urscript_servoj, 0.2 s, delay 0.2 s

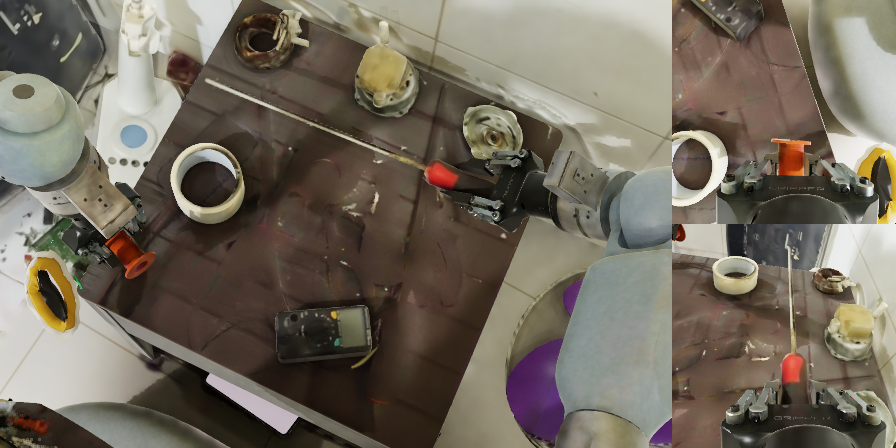R joints -13 67 -14 40 0 17 -71, 575 -96 77, 2 72 -69, 98 10 14, 33. L joints 30 -32 31 -112 17 33 68, 301 186 77, -4 -16 -99, -97 25 0, 28. Camera 139 -188 1203, 27 16 -95, 50 -86 0
servoj([-0.2290, 1.1662, -0.2491, 0.7027, -0.0010, 0.2989, -1.2372]) # right
rq_move(174) # right
servoj([0.5230, -0.5527, 0.5476, -1.9574, 0.2990, 0.5682, 1.1795]) # left
rq_move(186) # left

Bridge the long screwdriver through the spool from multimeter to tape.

servoj([-0.4420, 0.9915, -0.1929, 1.0768, 0.0374, 0.1110, -1.1293]) # right
rq_move(255) # right
servoj([0.4248, -0.6122, 0.5340, -1.7802, 0.2809, 0.3874, 1.2560]) # left
rq_move(255) # left
